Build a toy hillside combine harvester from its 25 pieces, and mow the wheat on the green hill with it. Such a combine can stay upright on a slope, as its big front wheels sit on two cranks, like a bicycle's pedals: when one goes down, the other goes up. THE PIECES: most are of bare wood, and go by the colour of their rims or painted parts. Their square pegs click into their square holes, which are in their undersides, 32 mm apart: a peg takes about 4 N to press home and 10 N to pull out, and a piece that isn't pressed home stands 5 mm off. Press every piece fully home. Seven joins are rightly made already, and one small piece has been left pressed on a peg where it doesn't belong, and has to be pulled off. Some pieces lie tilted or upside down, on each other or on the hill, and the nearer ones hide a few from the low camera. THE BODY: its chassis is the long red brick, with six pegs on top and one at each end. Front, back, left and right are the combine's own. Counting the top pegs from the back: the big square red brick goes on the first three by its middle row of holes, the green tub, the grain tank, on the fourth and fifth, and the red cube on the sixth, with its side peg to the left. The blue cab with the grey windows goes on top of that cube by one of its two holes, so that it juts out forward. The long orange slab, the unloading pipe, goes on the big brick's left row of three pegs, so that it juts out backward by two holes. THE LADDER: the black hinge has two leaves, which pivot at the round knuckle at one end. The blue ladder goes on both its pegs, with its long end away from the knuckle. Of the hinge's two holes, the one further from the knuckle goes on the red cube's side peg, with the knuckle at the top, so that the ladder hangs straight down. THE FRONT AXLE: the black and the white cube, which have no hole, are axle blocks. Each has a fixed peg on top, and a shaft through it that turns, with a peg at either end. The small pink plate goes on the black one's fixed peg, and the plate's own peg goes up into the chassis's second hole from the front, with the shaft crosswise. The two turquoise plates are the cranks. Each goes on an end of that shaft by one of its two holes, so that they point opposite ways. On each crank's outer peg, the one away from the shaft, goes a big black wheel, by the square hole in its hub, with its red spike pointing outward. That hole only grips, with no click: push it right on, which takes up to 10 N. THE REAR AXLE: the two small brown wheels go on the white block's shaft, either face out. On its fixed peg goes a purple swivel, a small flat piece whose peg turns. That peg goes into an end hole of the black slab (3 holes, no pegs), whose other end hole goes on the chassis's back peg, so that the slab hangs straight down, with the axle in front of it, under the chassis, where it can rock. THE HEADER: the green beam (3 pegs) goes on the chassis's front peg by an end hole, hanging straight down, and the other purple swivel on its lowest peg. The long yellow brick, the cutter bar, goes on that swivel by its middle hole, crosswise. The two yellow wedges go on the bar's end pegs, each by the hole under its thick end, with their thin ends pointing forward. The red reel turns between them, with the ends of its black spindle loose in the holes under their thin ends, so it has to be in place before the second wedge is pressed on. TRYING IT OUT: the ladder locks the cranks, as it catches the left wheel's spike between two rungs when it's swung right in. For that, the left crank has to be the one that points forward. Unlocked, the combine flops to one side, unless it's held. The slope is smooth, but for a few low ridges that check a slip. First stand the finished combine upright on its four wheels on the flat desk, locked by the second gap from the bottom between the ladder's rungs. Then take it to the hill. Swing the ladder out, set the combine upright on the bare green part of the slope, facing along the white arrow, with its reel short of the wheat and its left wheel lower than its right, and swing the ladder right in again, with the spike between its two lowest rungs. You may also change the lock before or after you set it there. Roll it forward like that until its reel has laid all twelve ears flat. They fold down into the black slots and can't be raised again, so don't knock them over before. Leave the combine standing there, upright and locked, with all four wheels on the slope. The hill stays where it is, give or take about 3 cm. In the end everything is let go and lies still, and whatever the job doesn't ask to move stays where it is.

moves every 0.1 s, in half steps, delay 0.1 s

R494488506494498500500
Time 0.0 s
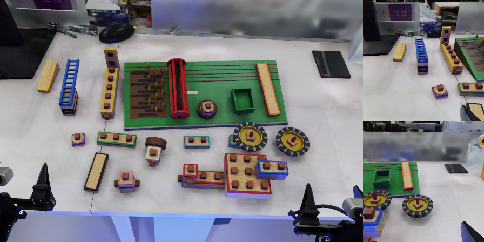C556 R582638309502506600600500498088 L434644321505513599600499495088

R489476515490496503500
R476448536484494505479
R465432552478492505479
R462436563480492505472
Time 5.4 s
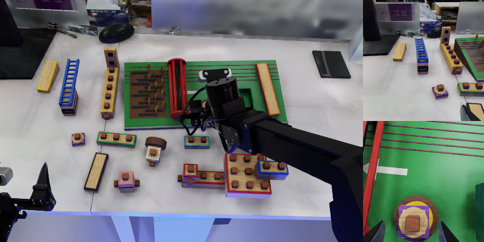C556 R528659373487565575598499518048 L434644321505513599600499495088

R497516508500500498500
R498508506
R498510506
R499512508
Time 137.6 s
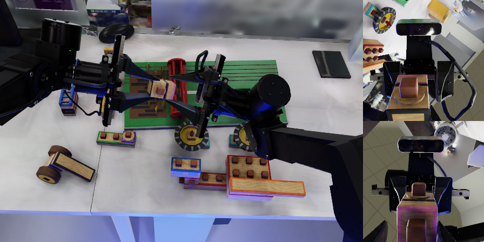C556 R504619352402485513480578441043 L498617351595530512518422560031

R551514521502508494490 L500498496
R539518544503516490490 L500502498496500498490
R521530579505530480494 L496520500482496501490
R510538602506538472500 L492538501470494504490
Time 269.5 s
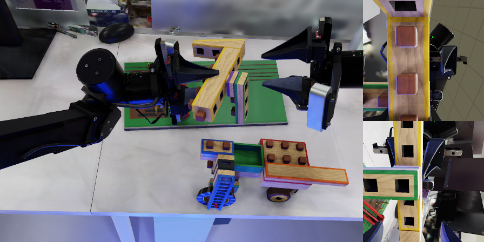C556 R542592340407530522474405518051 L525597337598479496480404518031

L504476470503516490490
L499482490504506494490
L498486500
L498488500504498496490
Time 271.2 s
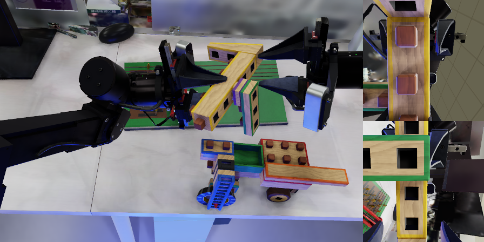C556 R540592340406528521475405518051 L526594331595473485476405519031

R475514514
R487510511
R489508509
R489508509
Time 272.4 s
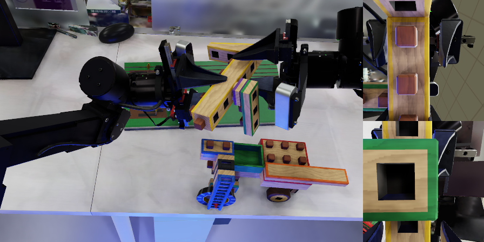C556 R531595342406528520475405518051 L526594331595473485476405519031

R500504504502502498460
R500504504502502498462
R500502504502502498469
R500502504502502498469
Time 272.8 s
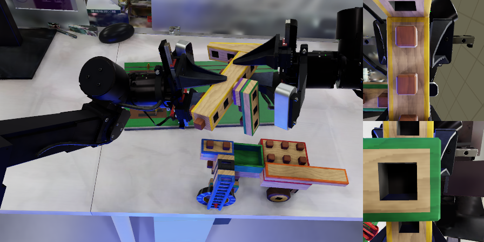C556 R531595343406528521475405518031 L526594331595473485476405519031

R500502504502502498469
R500502504
R502502504
R502502502
hold
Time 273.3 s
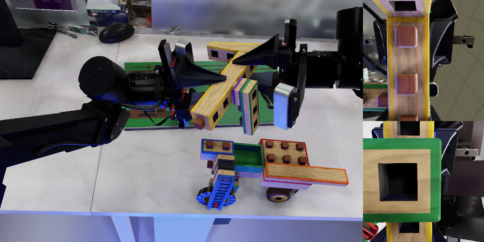C556 R531595343406528521475405517031 L526594332595473485476405519031

L500500500500500500514
L500500500500500500514
L488504503500500500512
R498494496 L478510501
R498494496 L458516507498500500500
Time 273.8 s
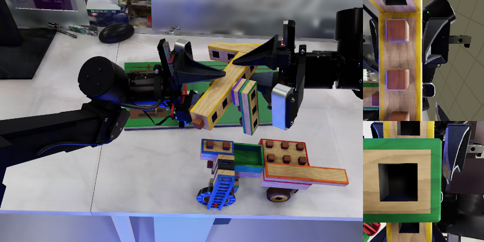C556 R531596343407530523473405517031 L525593332595472486475405519044

R498494496 L445520515498496502500
R502496496 L456518537494482502512
R506496496 L473514554490468503512
R532496492498504502490 L497526576487450511518
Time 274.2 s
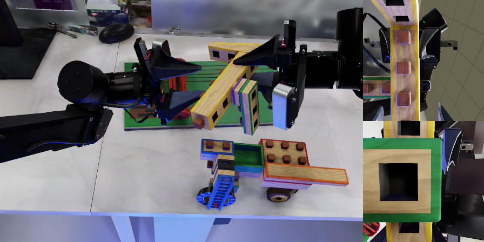C556 R532596343407530523474405517031 L517595337596471494473406518052

R555496486498510500490 L510542592485438519512
R587496477500518500490 L508568588488436533506
R602496466500522502490 L501588574491440545500
R604496459500524502490 L490604557494448557500
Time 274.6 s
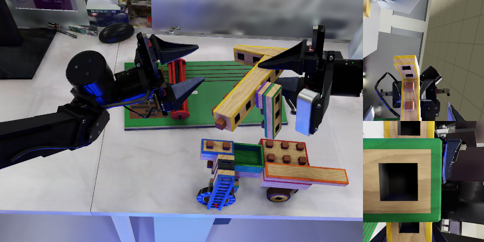C556 R545596341410531532475405520031 L518602353593484533478404516066

R597498456500522504490 L485610547496454564500
R568498462500516504490 L493614541496464570500
R544498469498510504490 L503610542499470574500
R517496481 L510606537499480576500
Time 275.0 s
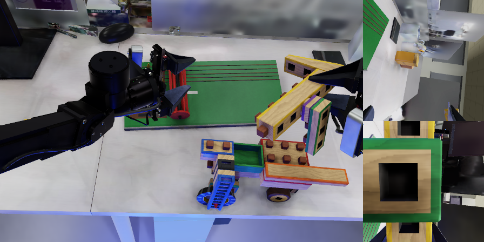C556 R562596335417531546478405523031 L516620363578519559512402516066

R503498488 L512612533497484580500
R496496492 L505606522497490582500
R494496494 L499598510497496582500
R494496494 L490588499497502582500
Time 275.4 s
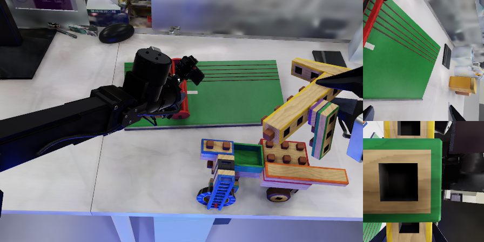C556 R564596334417531547478405524031 L519637370554551567554418519066

R494496494 L483580491497504582500
R496496496 L479568485497508582500
R498498498 L475560482495512582500
L473550478495514580500
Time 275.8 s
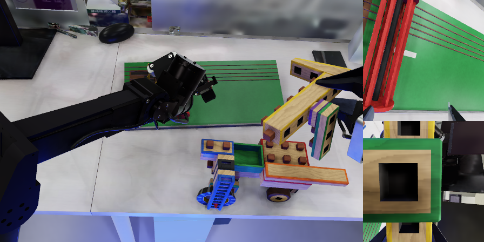C556 R564596333416530546479405524031 L517649370525570567587454517066

L470544476493514577500
L477532477494512559500
L479524481493510545500
L485516489496506524500
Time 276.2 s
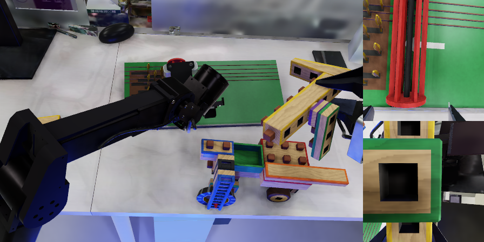C556 R563595333416529546480405524031 L513655367500576565599492510066

L492512493495504512500
L496512492494502506500
L496512492494502504500
L496512492496502504500
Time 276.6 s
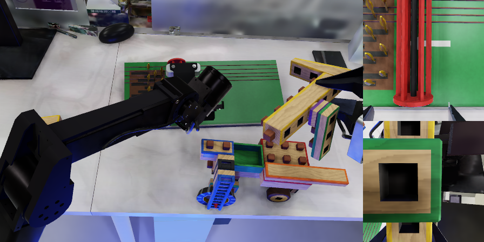C556 R563595333416529546480405524031 L512655367496576565600498509066

L496512492
L498510494
L500504496
hold
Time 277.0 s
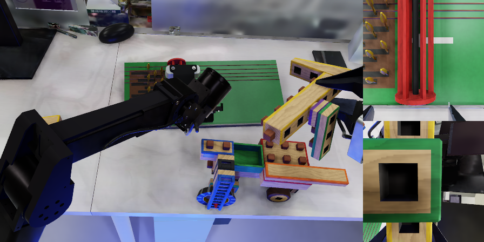C556 R563595333416529546480405524031 L511656366495577564600500508066

hold
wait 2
L500512502
L500522504
L503532510498500498500
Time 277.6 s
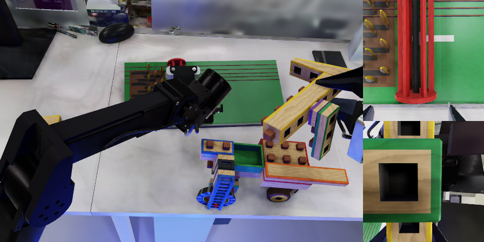C556 R563595333416529546480405524031 L511657366495577564600500508066

L503534512
L503530512
L501516510
L503512510
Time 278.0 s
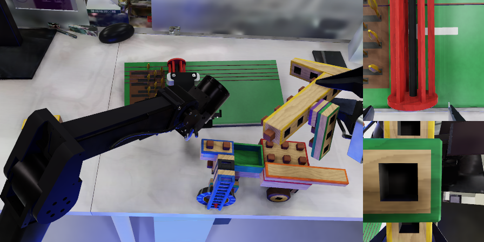C556 R563595333416529546480405524031 L512663367495578563600501508066

L503514510
L501516510
L501516508
L501510508
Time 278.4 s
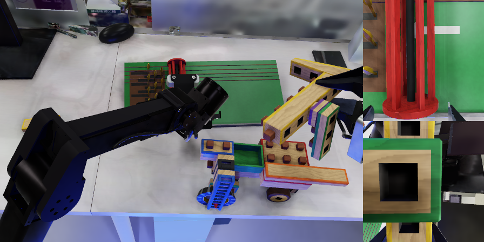C556 R563595333416529546480405524031 L512666368495578563600500508066

L501510508
L501512508
L500510506
L500506504
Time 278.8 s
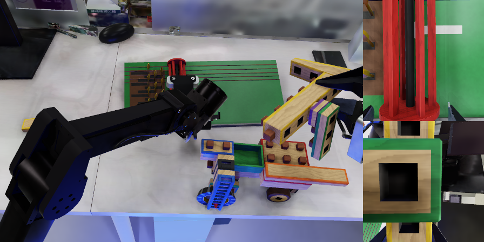C556 R563595333416529546480405524031 L512668369495578563600500508066

L502502504
L502500504500500498460
L500500504500502498460
L500500504500500498460
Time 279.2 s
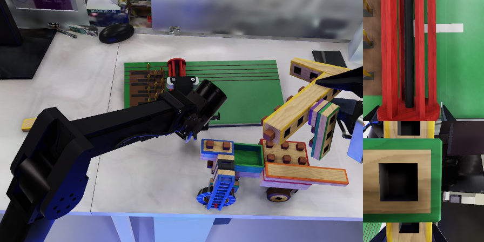C556 R563595333416529546480405524031 L512668369495578563600500507052

L502500504500500498460
L500500502500500498460
L500500502500500498460
hold
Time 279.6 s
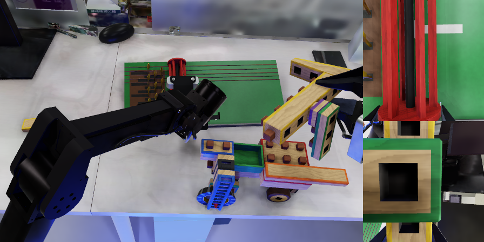C556 R563595333416529546480405524031 L512668369496578563600500507051

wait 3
L500490502
L500478502
L500454504
L500432504
L490416501502504502490
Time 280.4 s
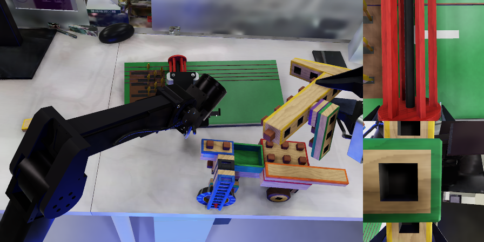C556 R563595333416529546480405524031 L512664370497579562600498507051

L478410493500508504490
L457412481498520506490
L442420470499530508490
L429444456497546510490
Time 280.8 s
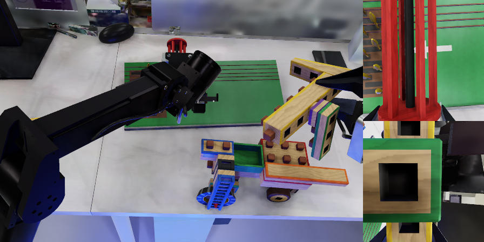C556 R563595333416529546480405524031 L507650368502579561600499499051

L427466449497560512490
L426482445497570512490
L430490444497576510490
L436500446497578510490
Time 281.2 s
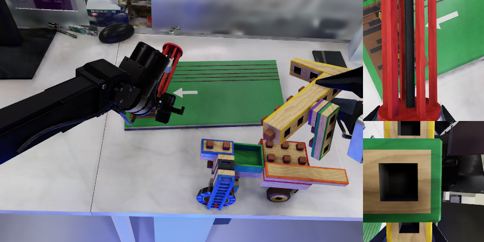C556 R563595333416529546480405524031 L491644358519583553593502464051

L442510446497578512490
L450522445497580512490
L452532445495580512490
L454538445493580510490
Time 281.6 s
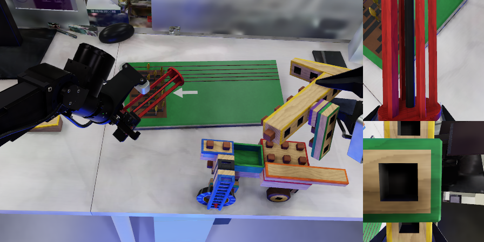C556 R563595333416529546480405524031 L479647349535586537567504426051

L456540445493580510490
L459554448493576510490
L461570450493574510490
L470574462492558506490
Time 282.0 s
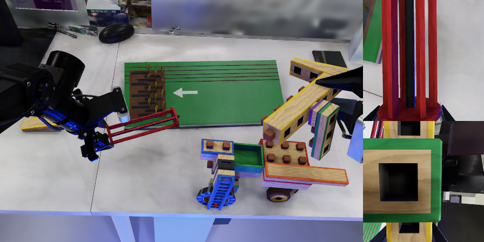C556 R563595333416529546480405524031 L468656341542590515528503404051

L480570471494544502490
L495548482496524500490
L503530490498512498490
L508510496500506498490
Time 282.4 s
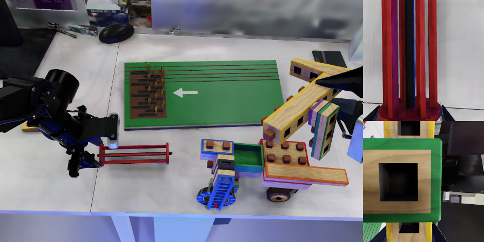C556 R563595333416529546480405524031 L464667337541591503506500400051

L508504494
L505500492
L505500492
L505500492
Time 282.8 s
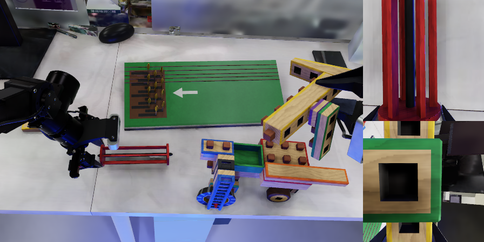C556 R563595333416529546480405524031 L464668338541591503505501400051

L505500492
L504500494
L502500496
hold
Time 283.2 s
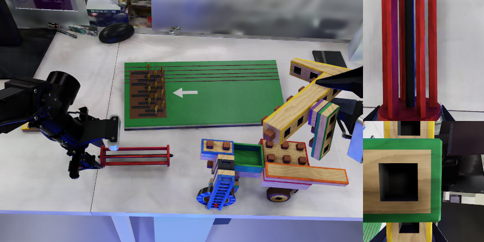C556 R563595333416529546480405524031 L464668337542591502504500400051

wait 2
L500506500
L500510500
L500512500502500502490
L500512504
L498508504
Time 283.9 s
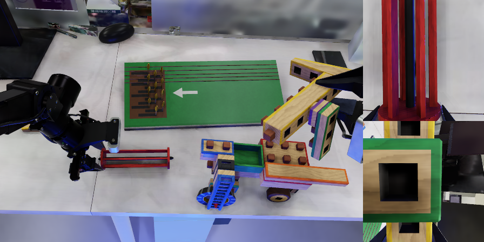C556 R563595333416529546480405524031 L464670336542591501504499400051

L496504504
L496502504502500504518
L498502504502500504518
L496502504502498504515
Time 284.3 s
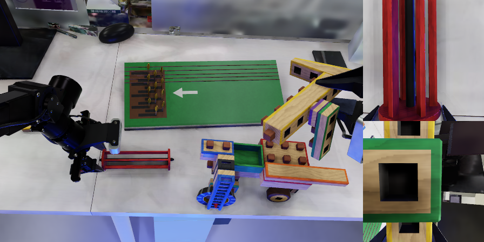C556 R563595333416529546480405524031 L465670336542591501503500400059

L496502504
L496500502
hold
hold
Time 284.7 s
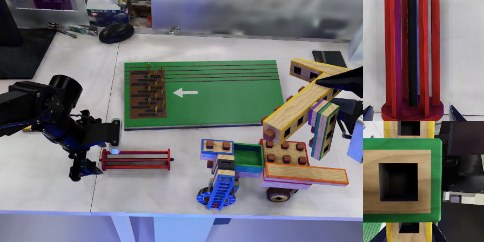C556 R563595333416529546480405524031 L464670337541591502503501400067

hold
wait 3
R482502503498506496490 L498488500
R466504506496512494490 L496478500
R437512514485524483490 L488460503498496500500
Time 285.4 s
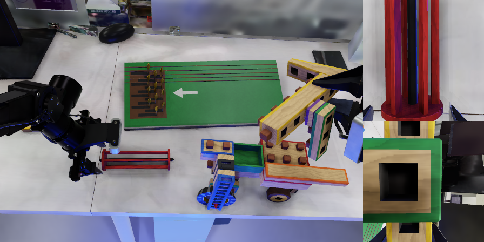C556 R561596333416530546480405525031 L464670337540592502504500400067

R417520523477536477490 L482448503496490502500
R405538526464544472490 L471456510488472507486
R410552530454550471490 L465472514481456511486
R416566529446550469490 L459488519475440516492
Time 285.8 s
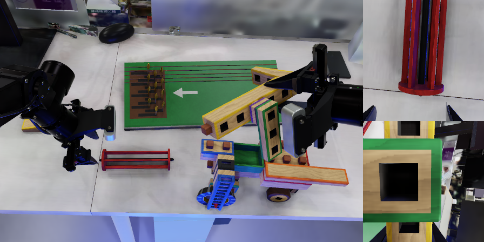C556 R541600334429550550472415545031 L461661338538593503514498401058

R421576523442548472490 L455498521473430518500
R427586517440544474490 L453500521473426520500
R429588513440542476490 L453500521475424520500
R430590508440540478490 L453498519477424519500
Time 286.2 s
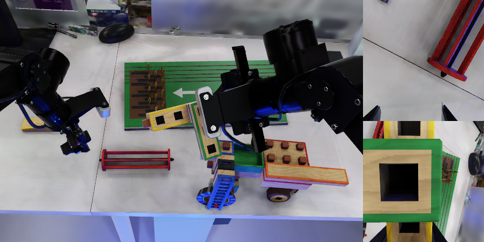C556 R522614337451578539473444579031 L454659342525597503554488417054

R432592504439536480490 L453498519479424519500
R438592500441532484490 L451496517483424519500
R444590498443528488490 L451494515485424521500
R460566495455522491490 L449492515487422521500
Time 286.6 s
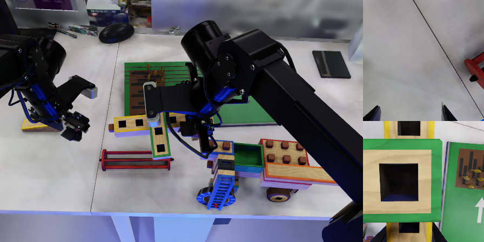C556 R507631339465593512486482597031 L446658346512599500587490451054

R474546494470516494490 L449492515489422523500
R492518495486508495490 L453496513491422523500
R500502498 L459498513496422524500
R504498500 L469504514498422524500
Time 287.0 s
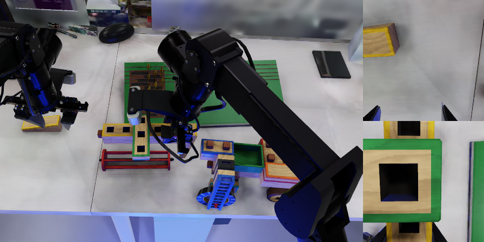C556 R501639338468595497495501600031 L439657350498600498600502497054

R504498502 L477508517502422524500
R504500502 L483510517506422526500
R504500502 L487510519508424526500
R504500502 L487508519512424527500
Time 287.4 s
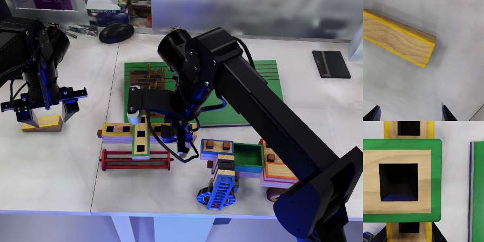C556 R501639338468595497495502600031 L436658354485599496589515543054

R504500502 L487510519516424527500
L487508519520424527500
L489508519522426527500
L489506519526428526500
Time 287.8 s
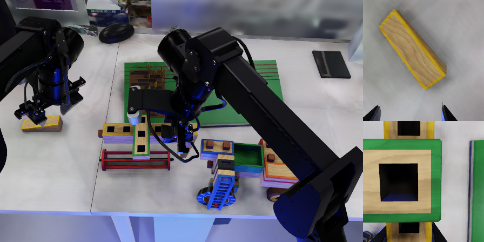C556 R502639338469595497495501600031 L435660359472596496557520579054

L489506519528428528500
L491504519530432528500
L491504517530436526500
L491502513525452520500
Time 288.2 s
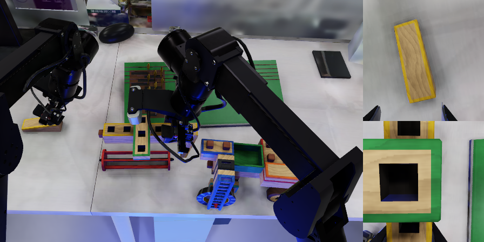C556 R502639338469595498495501600031 L435662363458591498517510598054

L491500509519464517500
L490498505511480511500
L490498501502492508500
L492498499
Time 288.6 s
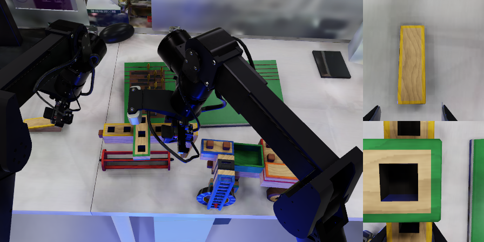C556 R502639338470595498495501600031 L434662365453588499497500600054

L492498499
L492500499
L492500499
L496500498
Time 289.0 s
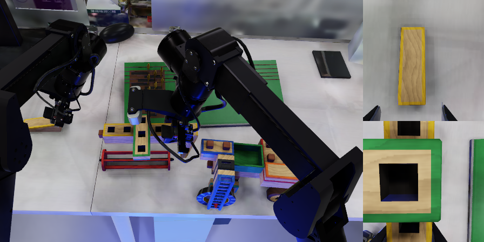C556 R502639338470595498495501600031 L434662365452588498496500600054

hold
hold
hold
hold
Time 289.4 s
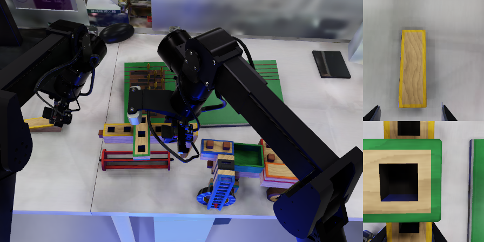C556 R502639338470595498495501600031 L434662365451587498496500600054

L496510500
L494520498
L492532499
L490534501
L490528505
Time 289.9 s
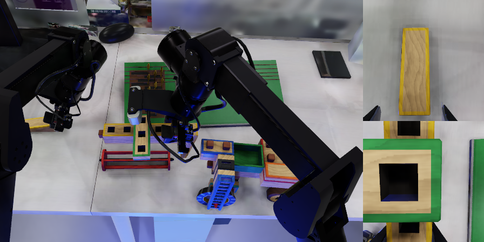C556 R502639338470595498495501600031 L433667364450587497496501600054

L494514504
L494512504
L494514502
L494516502
